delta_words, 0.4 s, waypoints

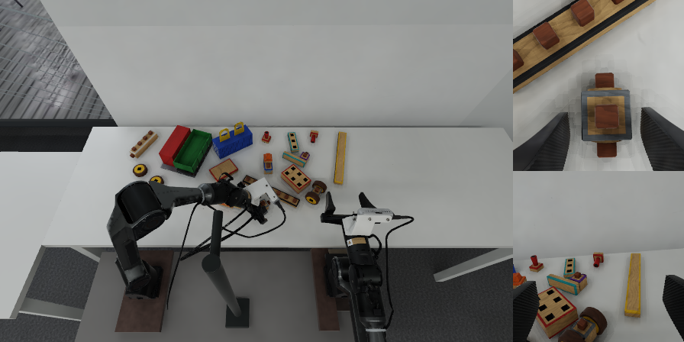R 259 692 358, -1 8 100, 100 4 1, 92. L 13 862 411, 42 88 23, 50 -1 -87, 51. Camera 889, 0 84 54, 100 0 0

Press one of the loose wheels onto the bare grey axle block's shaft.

R left 6 up 1 away 4 tipnear 4 ccw 2 tipright 3 L left 41 up 45 away 3 tipnear 1 ccw 3 tipright 1 open 1
